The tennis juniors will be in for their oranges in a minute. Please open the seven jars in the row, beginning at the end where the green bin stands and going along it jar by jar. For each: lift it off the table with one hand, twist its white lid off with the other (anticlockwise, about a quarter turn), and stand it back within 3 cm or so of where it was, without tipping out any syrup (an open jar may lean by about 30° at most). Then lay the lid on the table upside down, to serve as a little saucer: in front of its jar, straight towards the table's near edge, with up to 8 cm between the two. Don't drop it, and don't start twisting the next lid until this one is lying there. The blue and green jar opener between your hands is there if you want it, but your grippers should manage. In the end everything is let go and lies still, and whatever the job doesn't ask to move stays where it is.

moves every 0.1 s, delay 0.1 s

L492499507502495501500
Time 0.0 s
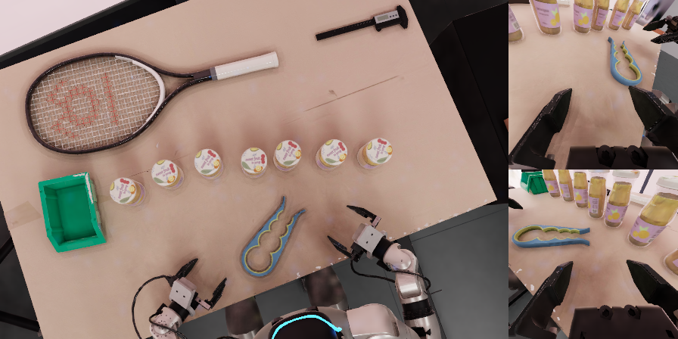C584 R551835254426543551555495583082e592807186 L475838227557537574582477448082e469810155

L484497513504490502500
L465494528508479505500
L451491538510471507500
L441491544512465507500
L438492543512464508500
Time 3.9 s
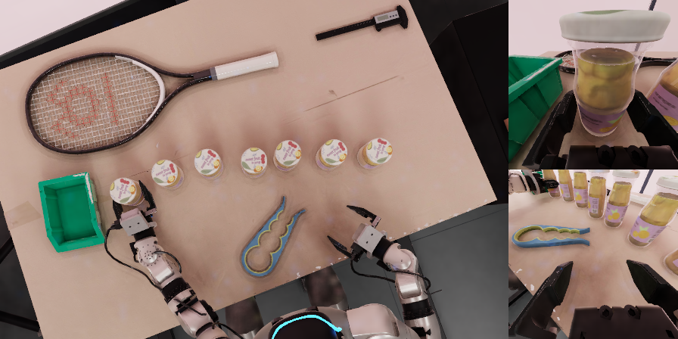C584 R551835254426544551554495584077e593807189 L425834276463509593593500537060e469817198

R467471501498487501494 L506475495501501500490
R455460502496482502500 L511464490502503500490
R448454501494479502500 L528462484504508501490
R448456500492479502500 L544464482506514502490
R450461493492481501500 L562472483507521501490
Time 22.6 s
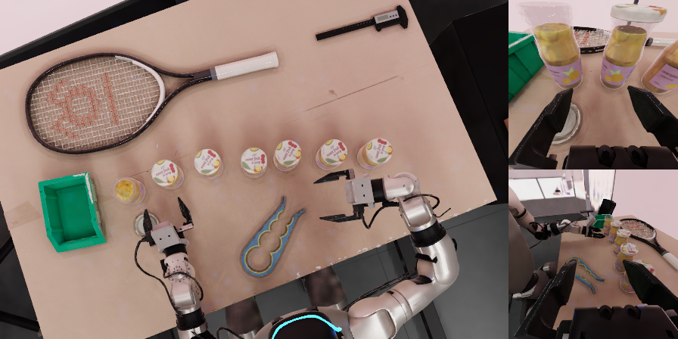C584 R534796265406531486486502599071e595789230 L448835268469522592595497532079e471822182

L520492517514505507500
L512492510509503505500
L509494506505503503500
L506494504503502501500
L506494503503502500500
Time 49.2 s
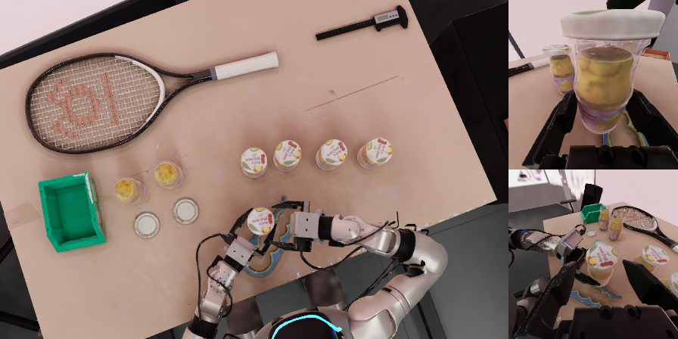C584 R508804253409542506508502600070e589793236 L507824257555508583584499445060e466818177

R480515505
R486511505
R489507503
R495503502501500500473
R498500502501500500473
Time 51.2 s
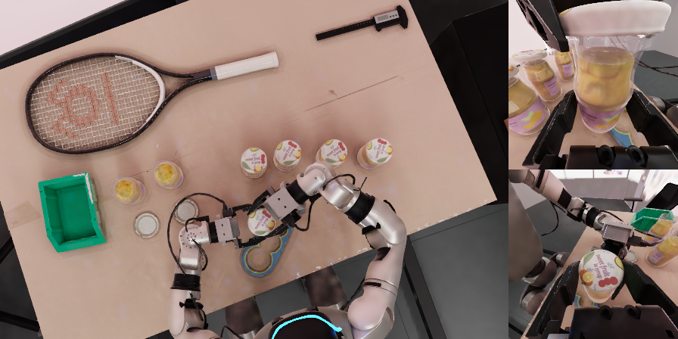C584 R502807252430542443438504578059e570792248 L509823255598507520520500402060e463812200

R498487502 L497502500
R498490502 L498501501
R498491501e501492502 L498501502
R498492501e501492502 L498500502
R498493499 L498500501
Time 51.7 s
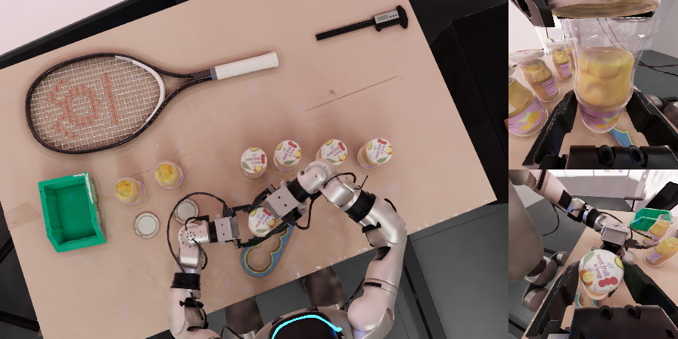C584 R503805253430544443438503579059e570790249 L509824254598507519519499402060e463812201

R497495499
R498494500
R498495500
R498496500
R499498500
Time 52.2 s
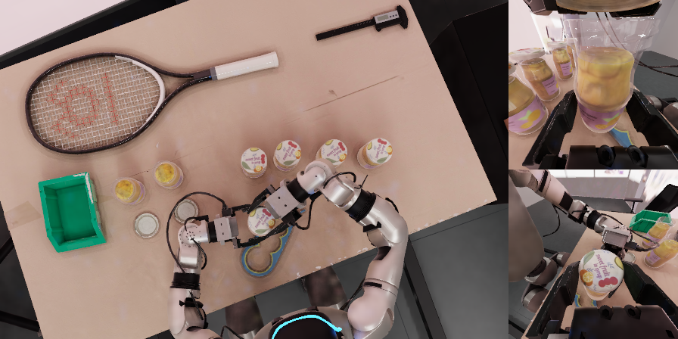C584 R502804252430543443438502578059e570789249 L509824254598507519519499402060e463812200

hold
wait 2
R498489500496502500490 L495500506500493500490
R495479500493503500490 L490501512499485500490
R486467503478511501490 L480500522499471500490
R479460505464517502490 L474499529500462500490
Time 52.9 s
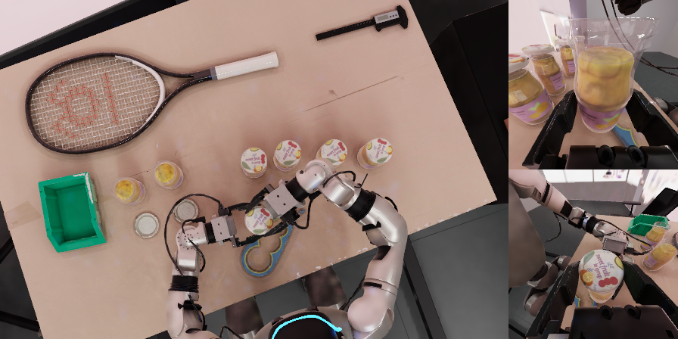C584 R500798253427537443441508581059e568788250 L505825258593508535535497406060e462813197

R475460509452517505490 L468498534501456500490
R476461512448514508490 L467497536502454501490
R483464513447512511490 L464497536501453502490
R491466511447511513490 L463496536501453502490
R496471507455508513490 L462496535501453503490
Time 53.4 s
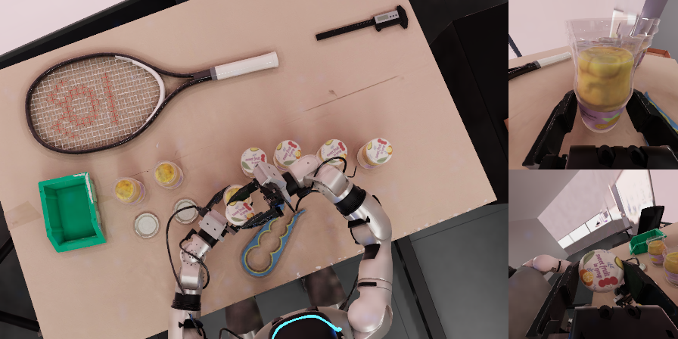C584 R490783258412485454455560566059e562792250 L490826274549511587587495451060e465816191

R497474503464506511490 L461497533501453503490
R499480501477504508490 L464501531500456504490
R500486499484502505490 L466503531501458504490
R500492498492500503490e491513494 L474513527501470504490
R500497496497499502490e490511495 L483521523500482504490
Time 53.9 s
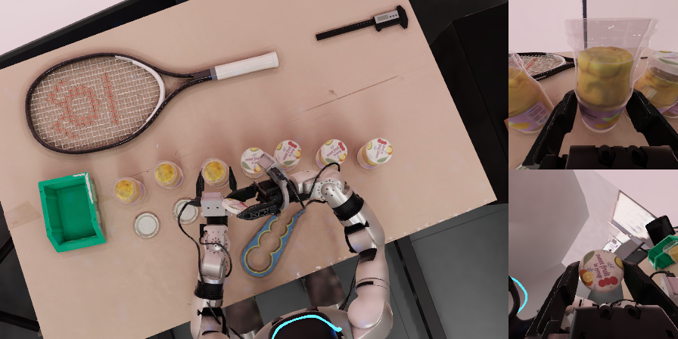C584 R489775260413460472451575544059e561801246 L476829288488514598599496513060e475820198

R501501497 L489520514501492505490
R501504500 L497515508502497504490
R499503497 L501504503503500504520
R499503496 L504502501501501503520
R499503496e494504498 L505502500500502503515
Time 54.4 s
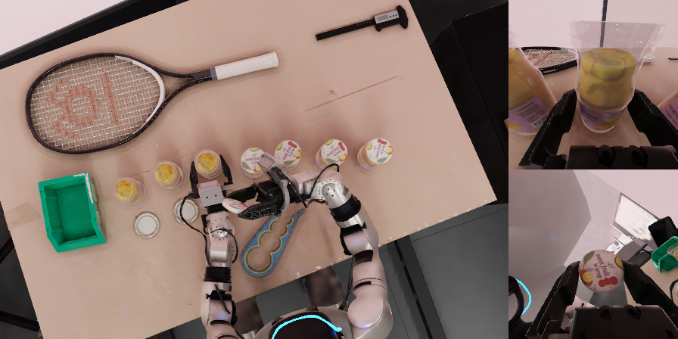C584 R489774260413459473451575544059e559803245 L472834292478512597597497522070e479820204

R499502497e494504498 L505503499499502503500
L506503499499502503500
L506503499499502503500
L505503499
L504503499
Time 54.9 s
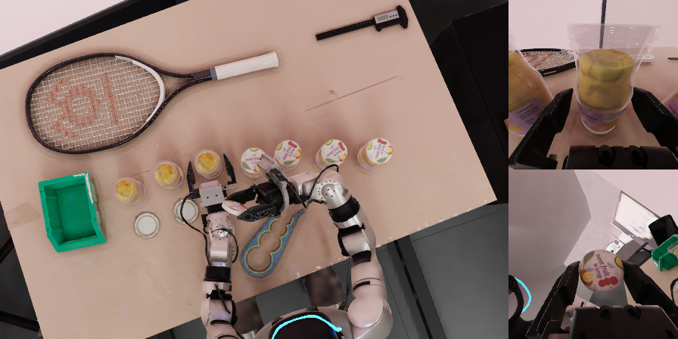C584 R489775259413460471451575544059e558804245 L473834293479511597598499521079e479820204

L502502499
hold
hold
hold
hold
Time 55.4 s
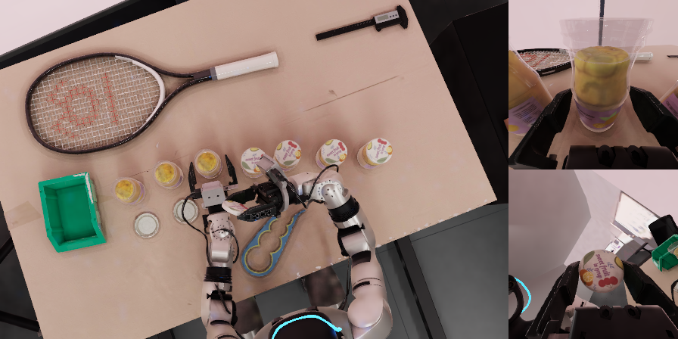C584 R489775259413460471451575544059e558804245 L473834292480512597598500520079e479820203

L501498494
L503495489
L506485475501501501500
L507476465503501501500
R499500500499499500490 L510462455510506504500
L514453451516511506500
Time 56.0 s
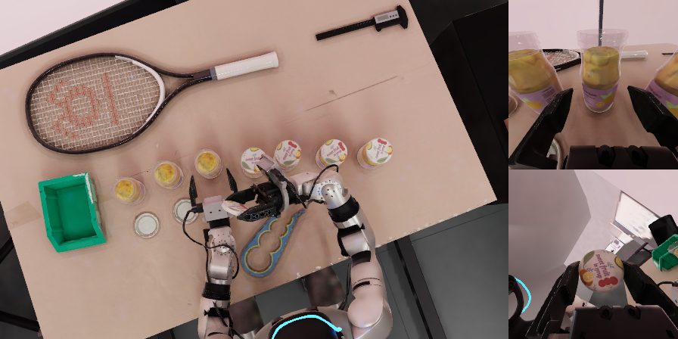C584 R489775259413460471451575544059e557804245 L475830280482509598598502518079e475822190

R496499499494496502490e487502498 L508446448522516512500
R493497497491493504490e483502498 L505443448525519515500
R490497499485489506490 L500436454527520518491
R490499501482488507490 L496433459527519520491
R488500499479486508490 L496427469528519522495
